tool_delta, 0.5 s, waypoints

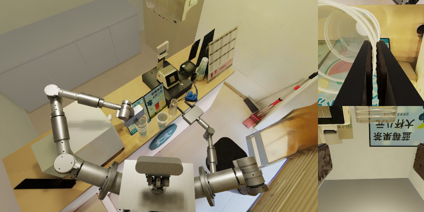R 210 1124 685, -67 -1 74, -74 -1 -67, 78. L -138 1059 494, 7 99 7, -75 10 -65, 3. Camera 1362, 2 86 51, 100 -2 0

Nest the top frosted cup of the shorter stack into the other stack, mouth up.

R500500500500500500499 L500501502500500500540
